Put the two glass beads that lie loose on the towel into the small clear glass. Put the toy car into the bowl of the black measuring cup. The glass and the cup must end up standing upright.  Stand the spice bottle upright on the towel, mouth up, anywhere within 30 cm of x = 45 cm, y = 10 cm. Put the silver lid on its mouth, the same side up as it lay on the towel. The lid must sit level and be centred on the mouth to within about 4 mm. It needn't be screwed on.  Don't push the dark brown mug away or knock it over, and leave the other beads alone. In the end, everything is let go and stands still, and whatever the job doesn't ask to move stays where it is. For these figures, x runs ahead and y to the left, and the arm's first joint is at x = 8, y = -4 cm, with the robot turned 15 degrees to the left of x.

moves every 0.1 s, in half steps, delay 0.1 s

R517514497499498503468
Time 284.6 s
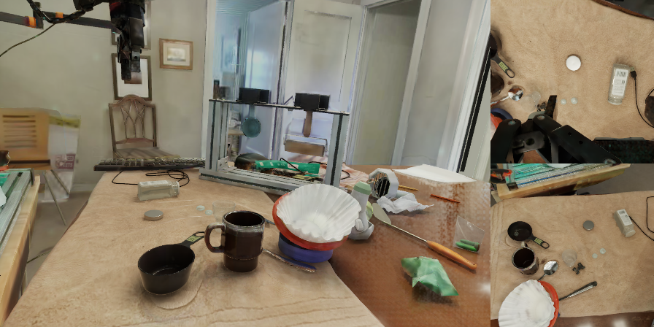C513 R437501430510598483449519584088e350401359

R532528494500494504468
R555546490500490507471
R573560485499488510480
R580568481499486510490
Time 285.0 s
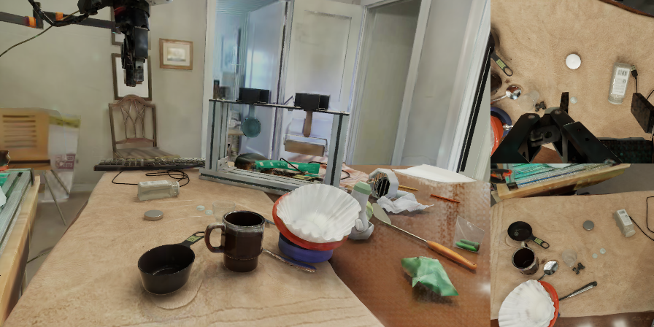C513 R440504430509598484447518583062e353399361

R583572482497486511500
R583570486497484511500
R584568488498484513500
R565548495499486510500
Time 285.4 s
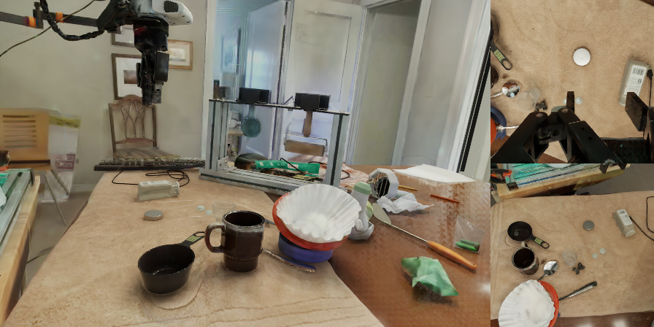C513 R450514427505599484442516580056e364395368

R567548494499488510500
R571550494498486508500
R581556490498484508500
R566544492500488507500
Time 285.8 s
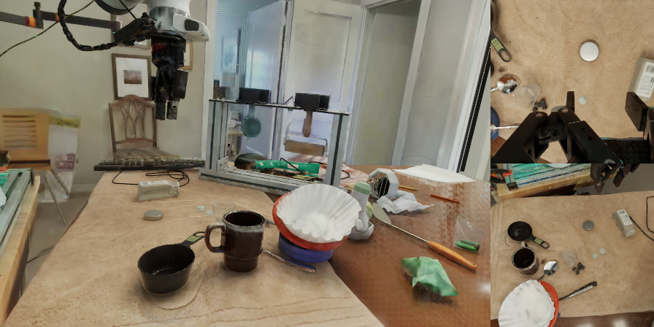C513 R460523425501599484436513576056e378393375

R570550492498488508500
R573554493499486510500
R583560489499484510500
R567548491500488507500
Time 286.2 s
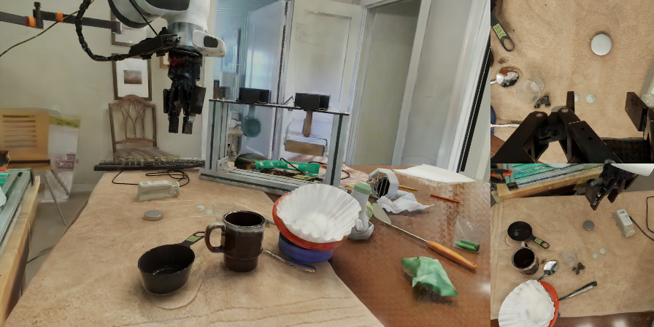C513 R467529424498599484433511573056e389394379

R569552490500488507500
R574556490498486508500
R580560488498484508500
R567548491500486507500
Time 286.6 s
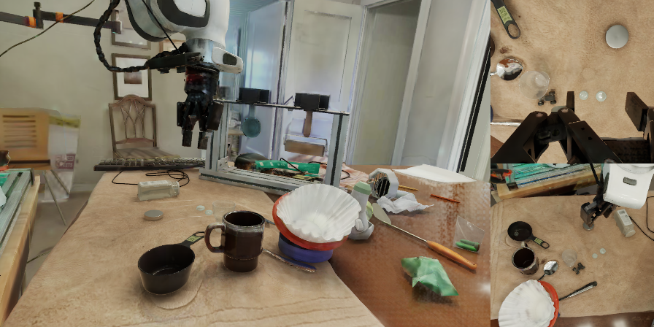C513 R475536423495599484429508570056e401396383

R569554490500488507500
R574556490500486507500
R581562487500486507500
R566550490499488506500
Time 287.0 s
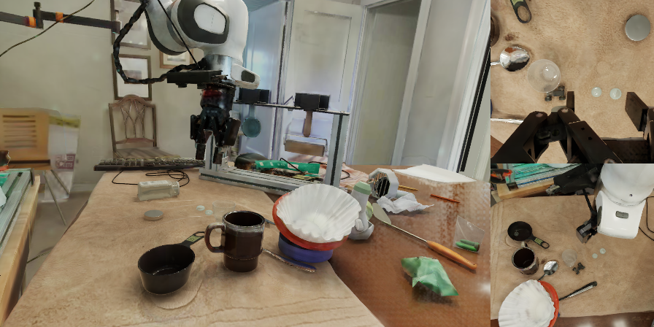C513 R484544421492598483425505566056e412401386

R566554490499488506500
R562552490499488506500
R559548489500488504500
R555546490500490504500
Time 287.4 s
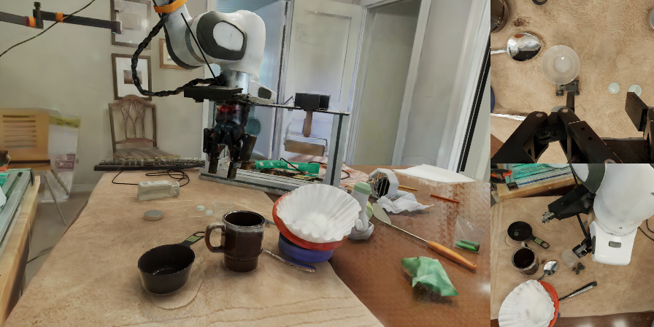C513 R491551420489598483423503563056e422406388

R548540490499490503500
R537528491498492501500
R529522494498492501500
R524520493498492501500
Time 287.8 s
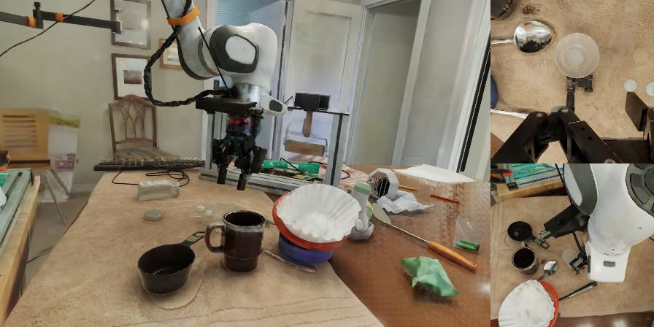C513 R496556419488598483421501561056e428410389

R521518492499492503500
R520520490499494503500
R519520488499494503500
R519520488499494503500
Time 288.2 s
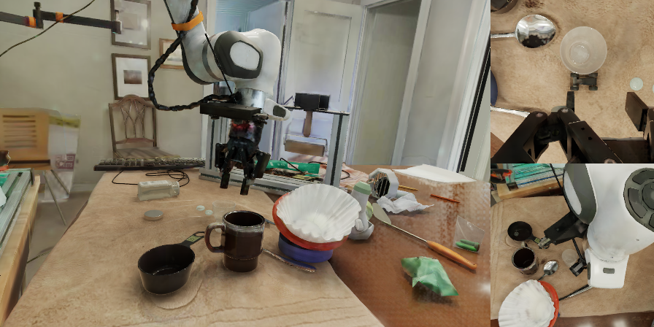C513 R498559419487598483420500560056e431412390

R517516490498494501500
R515512491498494501500
R512506493
R509502492
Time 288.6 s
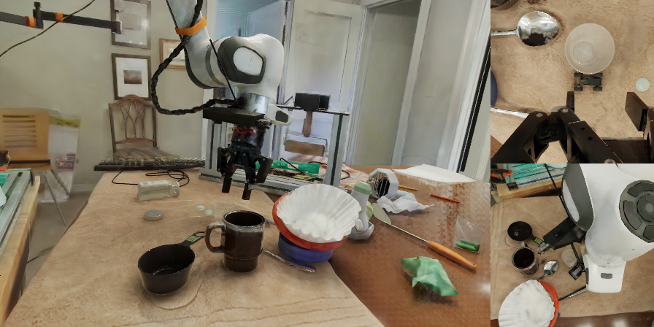C513 R499561419486597482420499560056e433414390

R509500492
R508500490
R506500491
R503502493
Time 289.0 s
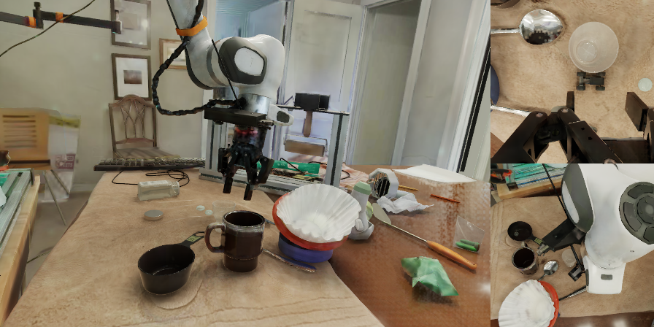C513 R500561418487597482419500558056e433414390

hold
hold
hold
hold
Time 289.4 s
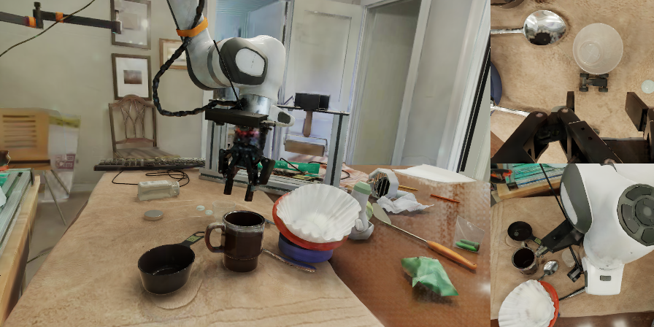C513 R500562418487597482418500558056e434415390

hold
R495522496
R492548491500504500500
R488570488
R490582487501506497500
R492572491501506497500
R494554494501506497500
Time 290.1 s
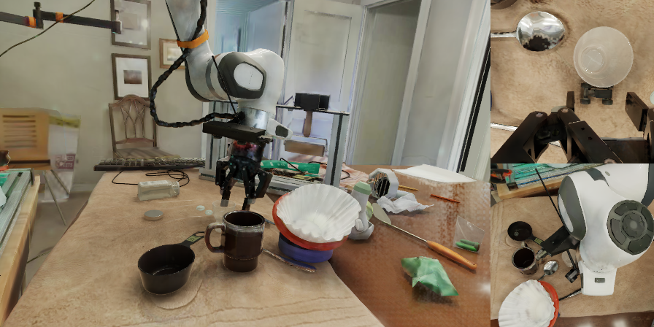C513 R498571415485597481418498558056e437419391

R497530499501506494500
R503512505501506494500
R504502507501506494500
R503498505500506496500
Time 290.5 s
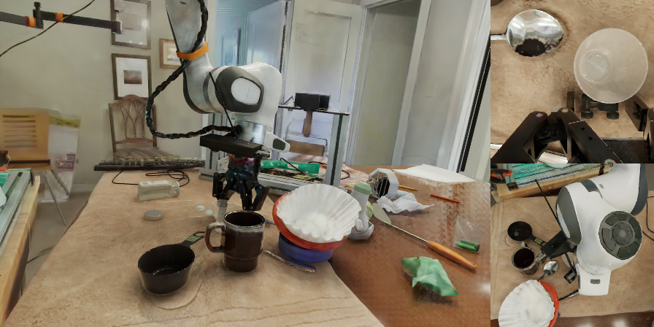C513 R498575414485597481418498558056e440421392

R503500505500506496500
R502500503500506496500
R500500504500506496460
R499500503501504497460
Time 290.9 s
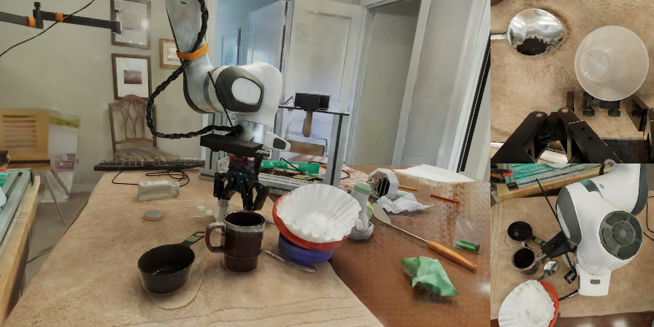C513 R499575415486597482419499559053e440421392

R497500502501502497460
R494500501500500500460
R493500500500500500463
R493500500500500500463
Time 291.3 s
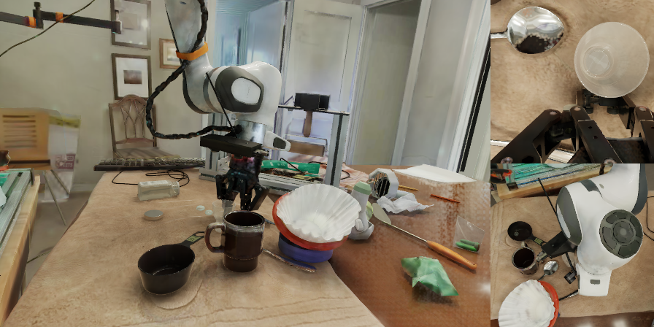C513 R499575415486597482420500560038e440421392

R498476504500500500463
R501454509
R507408515500510500490
R509368518500520500490
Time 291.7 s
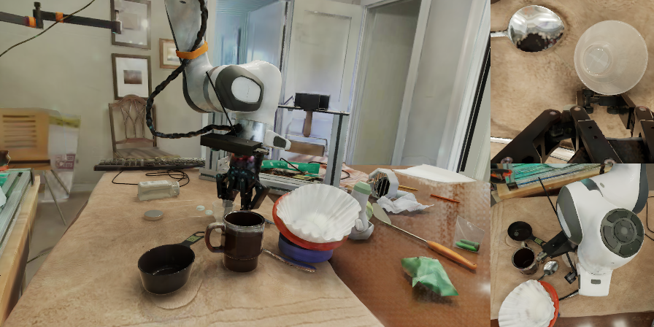C513 R500573416488598482420501560038e437419391

R504338514500534500490
R502324511503544501490
R491342494503550501490
R483366480503554501490
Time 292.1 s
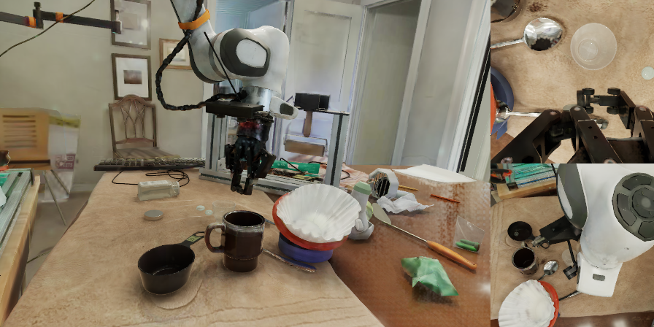C513 R503551418487598485433503574038e429411388

R471406457503556501490
R461438437506558501490
R452472422506552501490
R447492413506546501490
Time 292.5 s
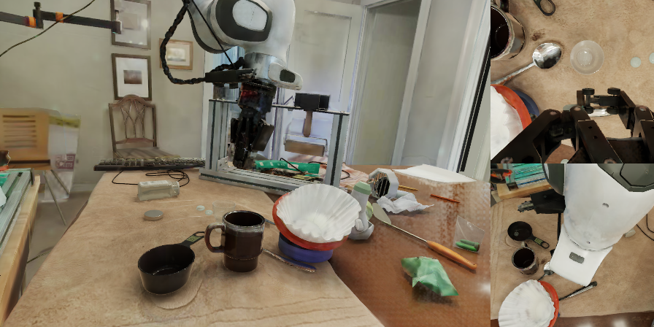C513 R500541410485598489456503590038e421404384

R449504417506540501490
R450508418506536499490
R452508422506536499490
R453508421505534497490
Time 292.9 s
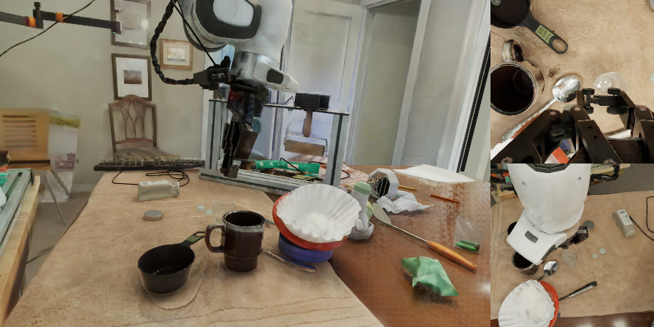C513 R494544397483598492473503596038e417402380

R463502440505526497490
R463502440507526496490
R464502438507528496490
R462504427507532496490
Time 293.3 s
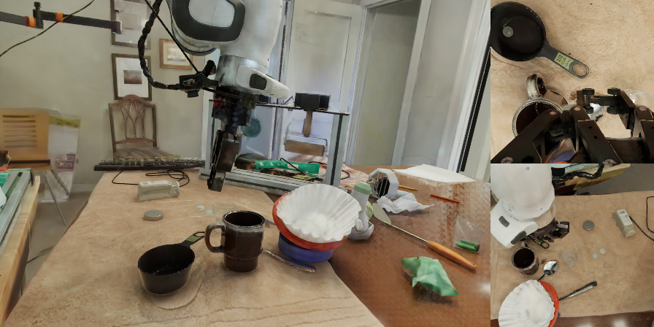C513 R488547386483598495486503599038e414400377

R469500439505526497490
R468502437505526497490
R468504437505526497490
R465508428505528497490
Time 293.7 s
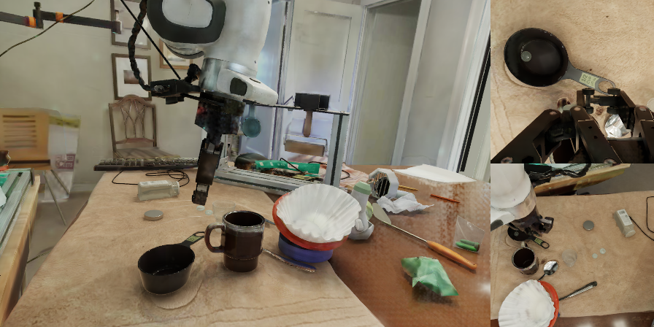C513 R484549377483599497498503600038e412399374

R472504442505522497490
R474510446504524495490
R478512453506524494490
R480514456504524495490
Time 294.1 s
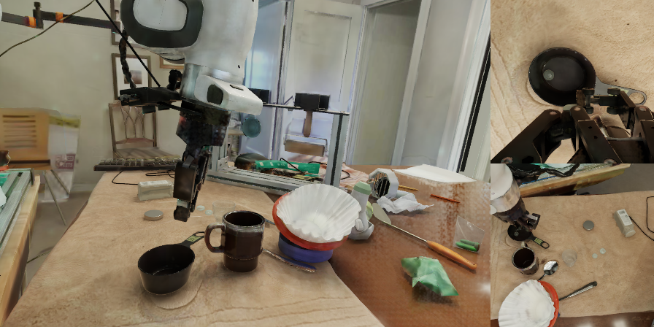C513 R479553366484599499511502599038e412399371

R482514459505522497490
R488512465505518497490
R496508479503512498490
R501510486503508498490
